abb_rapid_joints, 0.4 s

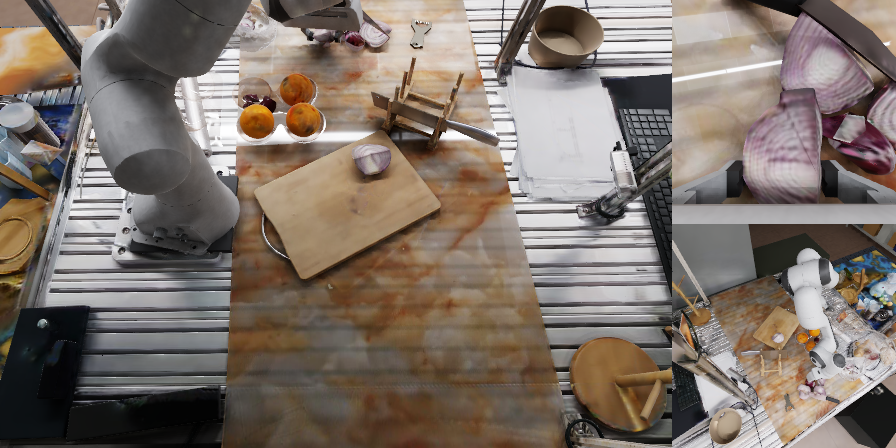R joints 23 43 37 -121 -61 145 74, 485 -244 30, -3 -10 -99, -21 -97 10, 58. Camera -375 -280 827, 40 1 -92, 0 -100 -1
MoveAbsJ [23.4,43.5,37.1,-121.5,-61.0,145.2,74.1], vmax, fine, tool0;
g_MoveTo 57.7;

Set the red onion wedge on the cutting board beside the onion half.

MoveAbsJ [17.1,35.4,43.5,-126.9,-54.2,143.3,69.1], vmax, fine, tool0;
g_MoveTo 56.2;
